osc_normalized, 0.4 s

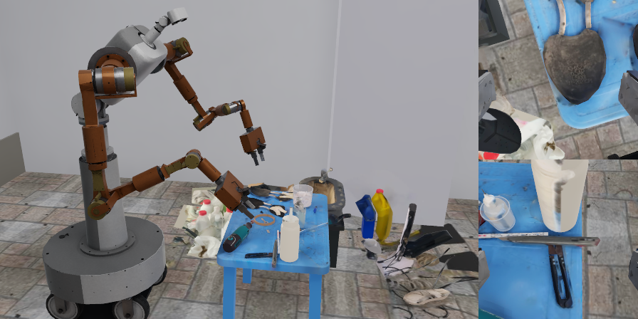R 462 -329 186, 70 0 -71, 1 -100 0, 69. L 456 262 159, 32 -12 -94, -35 -94 1, 59. Camera 571 -1777 910, -10 93 -34, 99 10 0

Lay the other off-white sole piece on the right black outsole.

done
